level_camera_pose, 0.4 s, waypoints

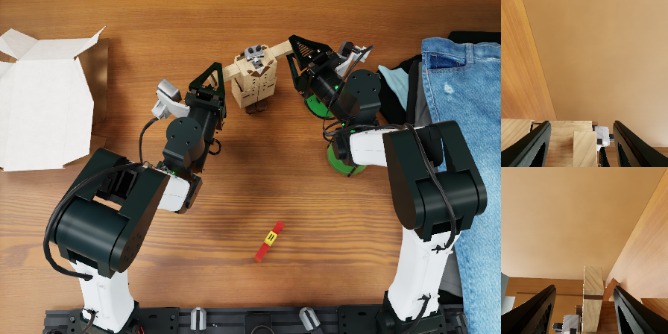R 100 709 489, -61 -1 79, 0 100 1, 48. L -46 716 429, 26 0 97, 0 -100 0, 50. Camera 866, 2 95 32, 100 -2 0
R525677372439499579500600501048 L489679357526500597500400500050

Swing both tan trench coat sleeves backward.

R525678372439500579500600500044 L489679357526499596500400499045
